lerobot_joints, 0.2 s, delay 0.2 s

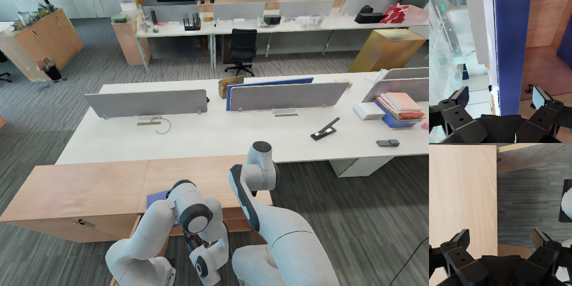R joints 0 -40 0 -154 1 112 44, 323 -247 722, -4 2 -100, -100 0 4, 85. L joints -41 48 -34 -152 78 77 -148, 211 128 446, 83 53 -16, -18 -1 -98, 85. Camera -45 -65 1558, 62 -2 -78, -5 -100 -2
{"right_j1.pos": -0.1, "right_j2.pos": -40.0, "right_j3.pos": -0.2, "right_j4.pos": -154.2, "right_j5.pos": 1.1, "right_j6.pos": 112.0, "right_j7.pos": 44.2, "right_grip.pos": 100, "left_j1.pos": -41.5, "left_j2.pos": 48.1, "left_j3.pos": -33.8, "left_j4.pos": -151.8, "left_j5.pos": 78.2, "left_j6.pos": 77.4, "left_j7.pos": -147.9, "left_grip.pos": 100}

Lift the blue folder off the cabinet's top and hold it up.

{"right_j1.pos": -0.1, "right_j2.pos": -40.0, "right_j3.pos": -0.2, "right_j4.pos": -154.2, "right_j5.pos": 1.1, "right_j6.pos": 112.0, "right_j7.pos": 44.2, "right_grip.pos": 100, "left_j1.pos": -46.1, "left_j2.pos": 56.6, "left_j3.pos": -22.8, "left_j4.pos": -147.2, "left_j5.pos": 83.6, "left_j6.pos": 72.1, "left_j7.pos": -157.4, "left_grip.pos": 100}
